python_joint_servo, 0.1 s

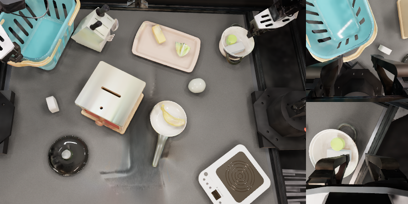R joints -81 -8 45 13 43 -21, 288 -393 67, 13 18 -97, 37 -92 -12, 31. L joints 43 -39 44 3 76 -2, 141 330 188, 12 -11 -99, -70 -71 -1, 52. Camera -183 40 781, 30 -10 -95, -4 -99 10
right.servo_j([-1.420, -0.139, 0.784, 0.219, 0.751, -0.370])
right.gripper.move(0.031)
left.servo_j([0.756, -0.675, 0.769, 0.056, 1.322, -0.026])
left.gripper.move(0.052)

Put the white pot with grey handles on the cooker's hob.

right.servo_j([-1.419, -0.106, 0.796, 0.226, 0.718, -0.377])
right.gripper.move(0.030)
